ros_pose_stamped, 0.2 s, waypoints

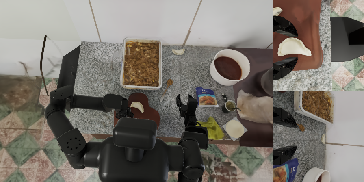R 388 -293 172, 86 1 -51, 2 -100 2, 53. L 271 78 35, 0 1 -100, 2 100 1, 61. Camera -40 -5 1356, 36 1 -93, 4 -100 1
right_pose: {position: {x: 0.3879, y: -0.2928, z: 0.1724}, orientation: {x: 0.870, y: 0.015, z: 0.493, w: 0.001}}
right_gripper: {position: 0.0531}
left_pose: {position: {x: 0.2708, y: 0.0777, z: 0.0349}, orientation: {x: -0.011, y: -1.000, z: -0.006, w: 0.002}}
left_gripper: {position: 0.0611}

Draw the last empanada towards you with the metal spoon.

right_pose: {position: {x: 0.3860, y: -0.2772, z: 0.1629}, orientation: {x: 0.871, y: 0.012, z: 0.492, w: -0.003}}
right_gripper: {position: 0.0512}
left_pose: {position: {x: 0.2733, y: 0.0752, z: 0.0449}, orientation: {x: -0.007, y: -1.000, z: -0.002, w: -0.001}}
left_gripper: {position: 0.0623}
